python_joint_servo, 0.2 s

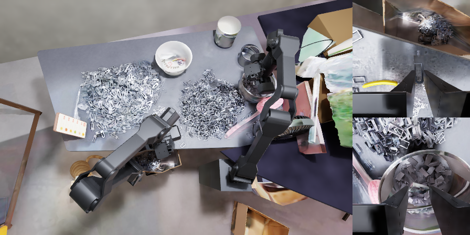R joints -11 125 121 -86 2 -106, 410 -320 128, -2 -4 -100, 100 9 -2, 23. L joints -39 71 44 -64 -1 122, 139 122 67, 0 2 -100, -33 95 2, 9. Camera -1 49 860, 30 0 -95, 1 -100 1
right.servo_j([-0.199, 2.189, 2.105, -1.499, 0.043, -1.858])
right.gripper.move(0.023)
left.servo_j([-0.681, 1.233, 0.773, -1.125, -0.016, 2.132])
left.gripper.move(0.009)

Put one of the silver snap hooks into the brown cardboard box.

right.servo_j([-0.222, 2.298, 2.191, -1.488, 0.006, -1.962])
right.gripper.move(0.000)
left.servo_j([-0.997, 1.177, 0.715, -1.123, -0.015, 2.058])
left.gripper.move(0.000)
